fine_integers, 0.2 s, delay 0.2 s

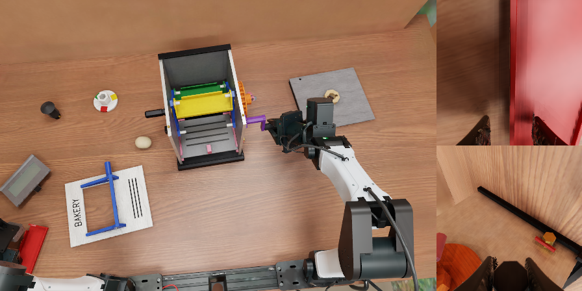R 396 -184 116, 55 48 -68, -76 -5 -65, 18. L 103 559 21, -1 -1 -100, -28 -96 1, 31. Camera 54 -9 947, 34 -2 -94, -9 -100 -1
39625,-18370,11594,-18260,14420,-1862,1765,10325,55867,2082,30996,-4482,-100,3148

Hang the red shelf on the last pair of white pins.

40586,-19552,9930,-18458,15197,-1994,1274,10324,55864,2083,31004,-4496,-87,3216
